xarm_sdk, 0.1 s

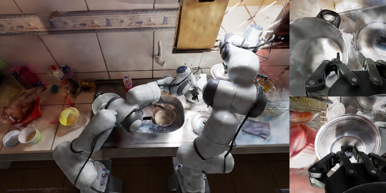R 564 -617 281, 0 0 -100, -9 100 0, 28. L 469 -430 113, -5 -49 -87, -98 17 -4, 53. Camera -148 -33 1152, 53 -1 -85, -4 -100 -2
right.set_servo_cartesian([563.9, -617.2, 280.9, 180.0, -0.2, -175.0])
right.set_gripper_position(267)
left.set_servo_cartesian([468.7, -430.1, 113.3, -177.3, -29.2, -101.4])
left.set_gripper_position(508)

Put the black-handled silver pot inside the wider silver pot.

right.set_servo_cartesian([563.9, -617.2, 280.9, 180.0, -0.2, -175.1])
right.set_gripper_position(0)
left.set_servo_cartesian([475.1, -439.2, 110.9, -175.7, -28.9, -102.0])
left.set_gripper_position(125)
